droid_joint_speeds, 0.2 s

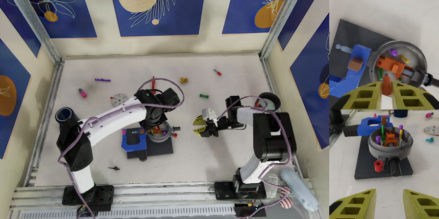R joints 1 95 42 -30 -72 -83, 247 -140 101, 1 95 -32, 100 -1 0, 26. L joints -54 103 90 -71 -15 -80, 249 45 152, 27 8 -96, 46 -89 5, 8. Camera -175 -7 977, 51 0 -86, -3 -100 -1

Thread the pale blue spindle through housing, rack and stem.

[0.00, 0.00, 0.00, 0.00, 0.00, 0.00, 0.71, 0.03, 0.09, 0.02, 0.02, 0.04, -0.05, 1.00]
